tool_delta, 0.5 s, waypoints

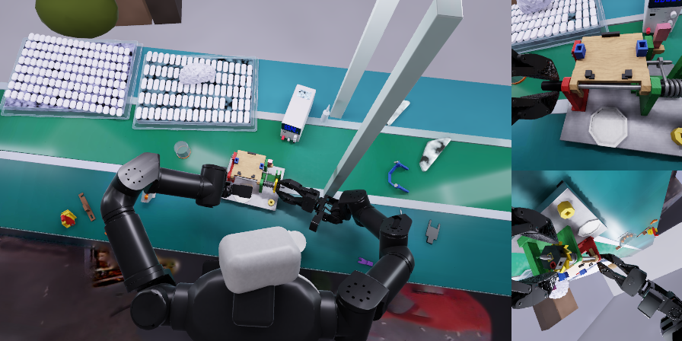R 91 1286 387, -89 14 44, 11 -86 49, 48. L -136 1283 440, 4 86 50, -19 50 -85, 18. Camera 1389, 0 94 34, 100 0 0

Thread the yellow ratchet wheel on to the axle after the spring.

R499499486500500500501 L500500500500500500482
